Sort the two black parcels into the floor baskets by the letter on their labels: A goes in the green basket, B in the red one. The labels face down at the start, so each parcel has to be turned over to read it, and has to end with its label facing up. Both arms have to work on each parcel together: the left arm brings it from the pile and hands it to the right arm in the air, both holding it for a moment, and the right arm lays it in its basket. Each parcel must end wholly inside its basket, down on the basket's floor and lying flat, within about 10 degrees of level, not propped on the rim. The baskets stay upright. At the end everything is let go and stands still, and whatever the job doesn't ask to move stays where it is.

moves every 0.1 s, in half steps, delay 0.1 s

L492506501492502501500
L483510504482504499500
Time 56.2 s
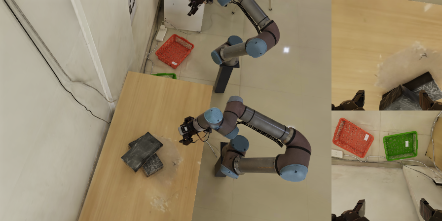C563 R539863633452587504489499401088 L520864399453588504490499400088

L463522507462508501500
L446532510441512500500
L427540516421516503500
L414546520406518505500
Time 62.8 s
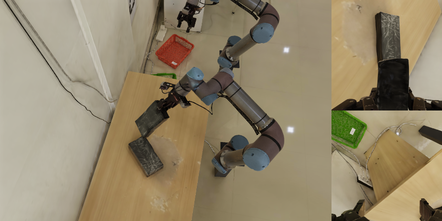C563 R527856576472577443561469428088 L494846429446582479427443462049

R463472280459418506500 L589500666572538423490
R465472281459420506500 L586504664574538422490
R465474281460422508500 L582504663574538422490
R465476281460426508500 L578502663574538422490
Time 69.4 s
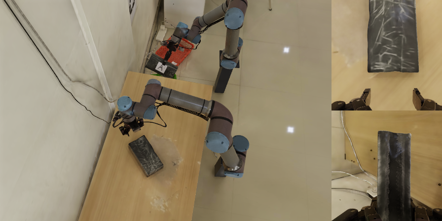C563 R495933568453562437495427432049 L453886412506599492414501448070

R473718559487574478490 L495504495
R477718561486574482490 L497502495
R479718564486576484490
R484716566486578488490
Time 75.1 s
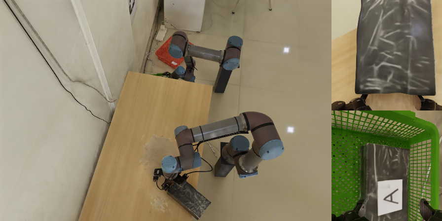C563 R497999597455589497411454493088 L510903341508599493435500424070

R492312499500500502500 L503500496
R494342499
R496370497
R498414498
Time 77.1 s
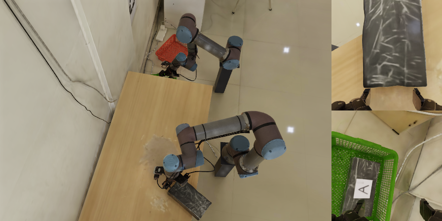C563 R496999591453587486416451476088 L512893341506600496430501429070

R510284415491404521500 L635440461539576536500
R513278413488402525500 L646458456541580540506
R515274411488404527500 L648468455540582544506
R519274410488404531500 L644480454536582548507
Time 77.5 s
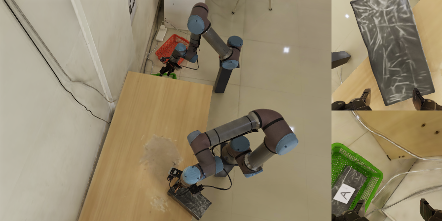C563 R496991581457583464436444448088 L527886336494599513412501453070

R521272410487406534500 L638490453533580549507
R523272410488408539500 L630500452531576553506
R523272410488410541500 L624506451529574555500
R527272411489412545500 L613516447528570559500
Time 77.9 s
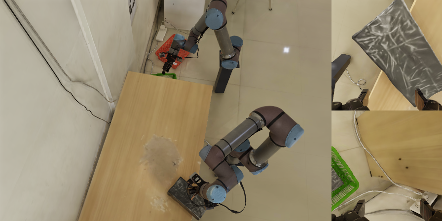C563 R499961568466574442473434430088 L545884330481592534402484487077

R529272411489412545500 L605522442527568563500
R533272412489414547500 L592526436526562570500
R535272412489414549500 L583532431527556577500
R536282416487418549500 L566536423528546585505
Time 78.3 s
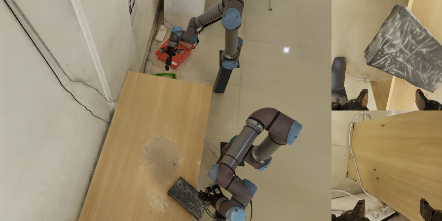C563 R502937559476567430507429430088 L556887324472582549408463509078

R536292420487424547500 L553540415529536591505
R532326434488436539500 L531542408528522599507
R526358445491450531500 L516542401529512605507
R519404464495466521500 L500540401525500605506
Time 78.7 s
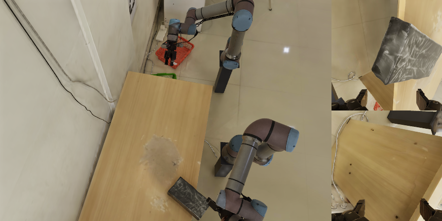C563 R506913550488560421542431441088 L563891314455561565430431517082

R511440477496480514500 L490538402523492604500
R506466489497488508500 L481534406518486598500
R501484494499494504500 L478530412515482591500
R500492498 L478526426509482576500
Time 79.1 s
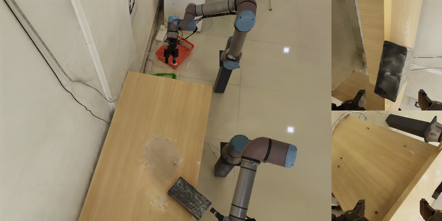C563 R508903546493558419553433448088 L561896302433525570471405506086

R498496500 L481522437507484564500
L486516456504488543500
L492510473502492527500
L496506483500494514500
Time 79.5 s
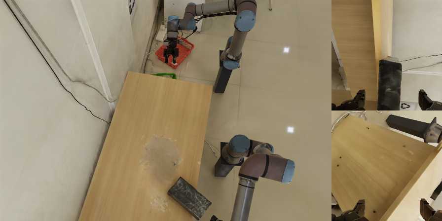C563 R508903546493558419554433448088 L559899295425506566495400502086

L499502492501496506500
L501502496
hold
hold
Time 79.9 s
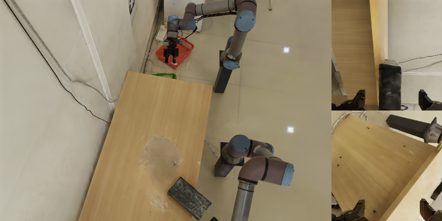C563 R508903546493558419554433448088 L559899294424503565497400502086

hold
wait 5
L486500512
L475500523
L454500540
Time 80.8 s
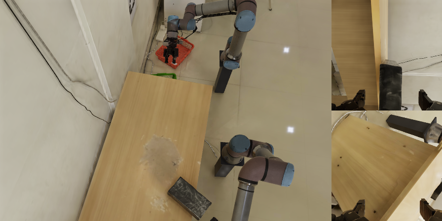C563 R508903546493558419554433448088 L559899294424503565497400501086

L435500555498502500500
L429500560
L426500562
L435500555
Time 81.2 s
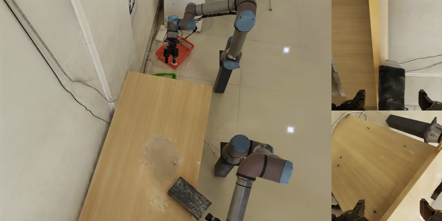C563 R508903546493558419554433448088 L552900300424503565497400502086

L445500547
L463498533500502502460
L475496521500502502460
L486492512500502502460
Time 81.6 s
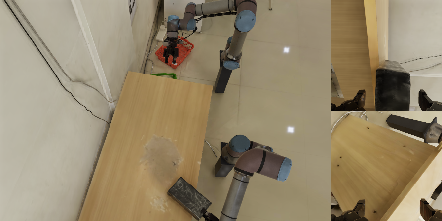C563 R508903546493558419554433448088 L545900305425504566497400502086

L491488509
L493486505500500500460
L495484505500500500460
L495486503500500500460
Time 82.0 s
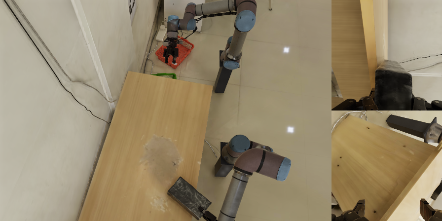C563 R508903546493558419554433448088 L544899306425503566497400502049

L498490502500500500460
L498492502498500500460
L498494500
L498494500
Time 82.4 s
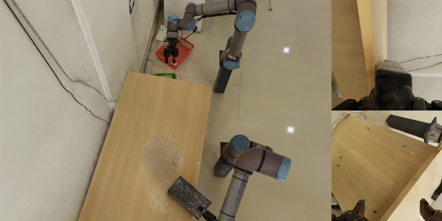C563 R508903546493558419554433448088 L544898307425503566497400502049

L498496502
hold
hold
hold
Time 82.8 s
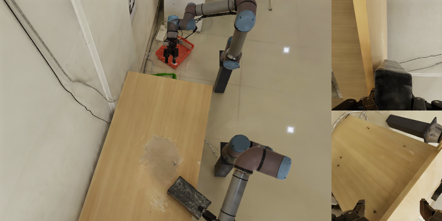C563 R508903546493558419554433448088 L544898307425504566497400503049

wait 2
R504484488495494503500 L497484506502506500490
R505466479493488507500 L492468513500512500490
R511430453488474516500 L489434537495526489490
R516398432482462524500 L486406559489538480490
R519362410477450533500 L487388587477546462490
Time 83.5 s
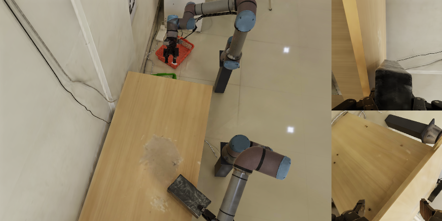C563 R508899544496555417558434453088 L543894309428505569496400503049

R524338392472442538500 L493380608465552448490
R527322383468436542500 L493376630451552434490
R532312375465434546500 L495374645442552427490
R531318379467438544500 L493376659432546422490
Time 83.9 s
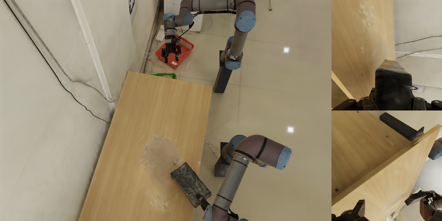C563 R510880532508546412576440475088 L541880322448526581480404517049

R533326383467442544500 L492380669429538421490
R528356403473452536500 L487390678426526423490
R524382421478462529500 L481398685428516427490
R516422446485474520500 L477412691431502433490
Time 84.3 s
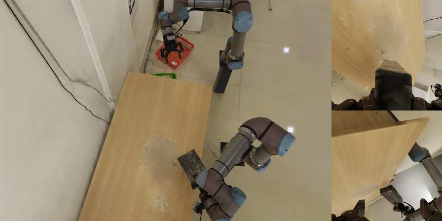C563 R514860518522537410589454503088 L540865343478561576456424548049

R511454467490484511500 L472424694436492438490
R507476483495492505500 L470438696442482443490
R503490490 L468452697447474448490
R501496496 L465464699455466451490
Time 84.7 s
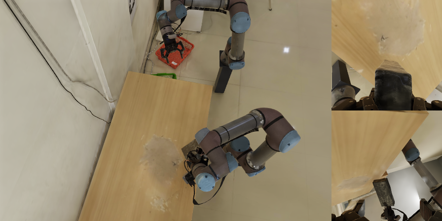C563 R516852513528535410591460513088 L537856366498583556439455565049

L463472701458460454490
L461478704464454456490
L460484708468448457490
L461486713472444458490
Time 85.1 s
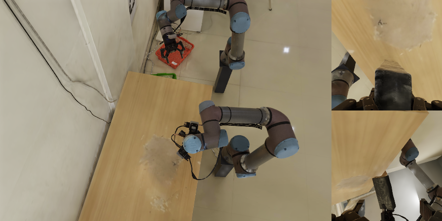C563 R516852513528534410591460513088 L531852394510591540420484558049

L460488719474442458490
L462488723478440456490
L462492725482438457490
L463490727484438457490
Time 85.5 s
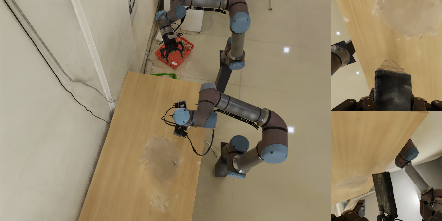C563 R516852513528534410591460513088 L527850420518592534407504537049

L465490729488438458490
L467488730492440458490
L469488730494440461490
L473488718497446463490
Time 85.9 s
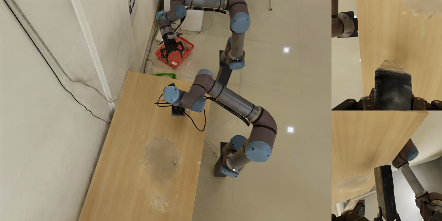C563 R516852513528534410591460513088 L522849447525590535403522512049

L475488704499450465490
L479488671500458470490
L483490643501466476490
L488494597501478482490
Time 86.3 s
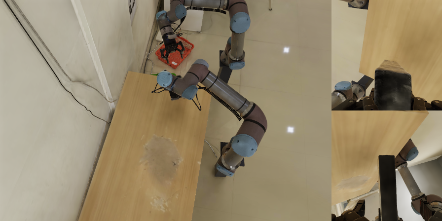C563 R516852513528534410591460513088 L520848468529587539406534494049

L491496561501486490490
L495498534501492494490
L495500518
L497500510
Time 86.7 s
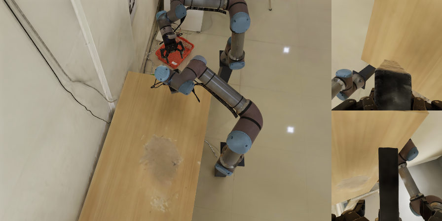C563 R516852513528534410591460513088 L519847477531585542409539487049

L497500506
hold
hold
hold
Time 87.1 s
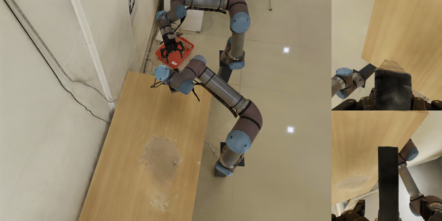C563 R516852513528534410591460513088 L519847478531585542409540486049

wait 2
R504506486
R508510473498498500500
R515520450
R522528430496498501500
R526534417
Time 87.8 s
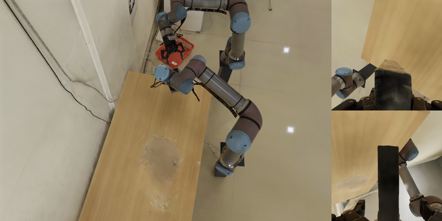C563 R517853509528534410591460514088 L519847478531585542409540487049

R529536407
R529534411498498502500
R528532415
R524526429498498500485
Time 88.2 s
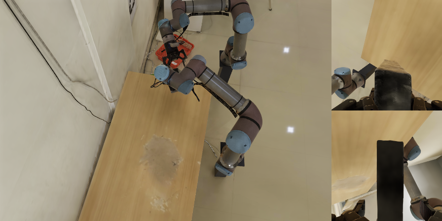C563 R520857498529533410591461515088 L519847478531585542409540487049

R521522440498498500485
R514516458498498500460
R510510471498500500460
R507508483500500500460
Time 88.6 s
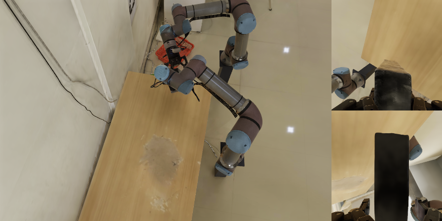C563 R522860492529532410591462516073 L519847478531585542409540487049

R504506488500500500460
R503504492500500500460
R503502494500500500460
R503500496500500500460
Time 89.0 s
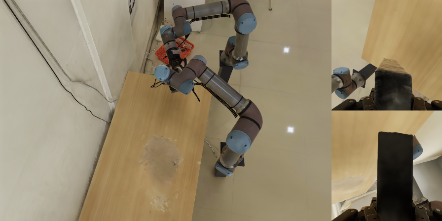C563 R522860491529533410591462515049 L519847478531585542409540487049

R503500496500500500460
hold
hold
hold
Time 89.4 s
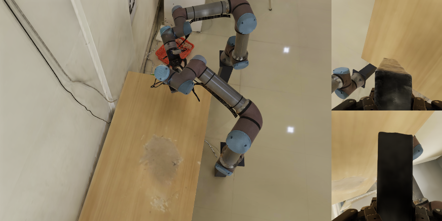C563 R522861491529533410591462515049 L519847478531585542409540487049

hold
L498500500500500500539
L498500500500500500539
L493486493500500500539
L488472484500500500539
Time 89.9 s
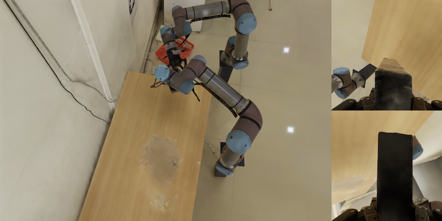C563 R522861491529533410591461515049 L519847478531585542409540486049

R496494516 L490468460500500500539
R489488535 L494472441500500500523
R481482578502496502490 L502486432500500500508
R475480616505492507490 L510500429
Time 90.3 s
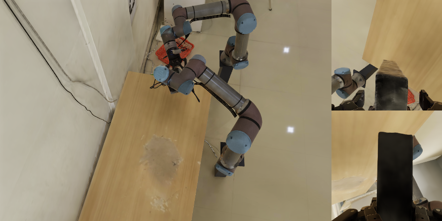C563 R522860493529533410591462516049 L518844473531585542409540486088

R479498659514482518490 L512504445
R489516688520472527490 L509506463
R500538708529464537490 L505506479
R509556718534456541490 L502504488
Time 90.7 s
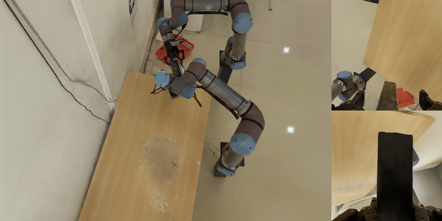C563 R520860512533541415593468521049 L519844467531585542409540486088

R515570722538452544490 L501502494
R515578722540448544490
R515588722540446544490
R513592720538446542490
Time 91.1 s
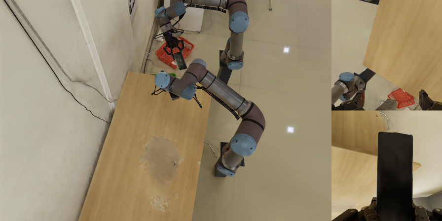C563 R521867535539558428592480533049 L519844466531585542409540486088

R509600718536444542490
R508608713535444539490
R504616709533442537490
R503624704531442535490
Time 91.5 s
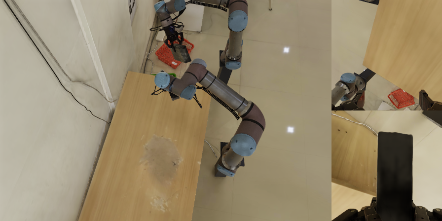C563 R522879561541575448585489552049 L519844466531585542409540486088

R500630700530440533490
R498636696528440532490
R497644690526438530490
R496648685522438529490
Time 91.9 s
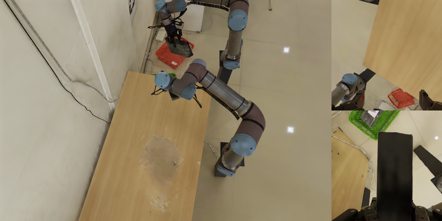C563 R522897588539587471569493572049 L519844466531585542409540486088

R494654681520438529490
R493658677520438529490
R491662673518436529490
R490664668518436529490
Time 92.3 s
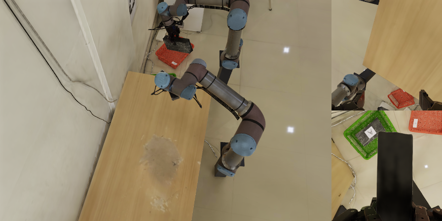C563 R521913607534593486551494586049 L519844466531585542409540486088

R490666666518436529490
R491668664518436529490
R491672662518438529490
R491672660520438529490
